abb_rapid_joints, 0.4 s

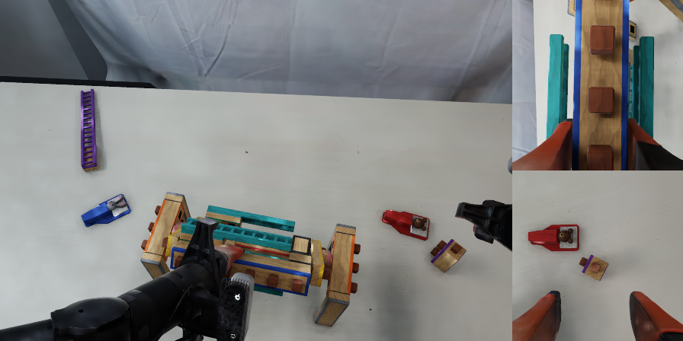R joints -11 67 -51 -1 55 8, 262 -354 221, 43 -12 -90, -32 -95 -2, 44. L joints -59 68 -40 44 28 8, 191 33 218, 59 -49 -64, -69 11 -72, 31. Camera -7 -9 758, 55 3 -83, 5 -100 0
T_ROB_R: MoveAbsJ [-11.3,66.6,-51.4,-1.4,54.7,7.6], vmax, fine, tool0;
T_ROB_R: g_MoveTo 44.2;
T_ROB_L: MoveAbsJ [-59.4,68.2,-39.7,44.1,28.0,8.5], vmax, fine, tool0;
T_ROB_L: g_MoveTo 31.2;

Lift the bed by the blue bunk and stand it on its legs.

T_ROB_R: g_MoveTo 45.5;
T_ROB_L: MoveAbsJ [-65.5,68.1,-33.5,54.9,28.2,-7.1], vmax, fine, tool0;
T_ROB_L: g_MoveTo 0.2;
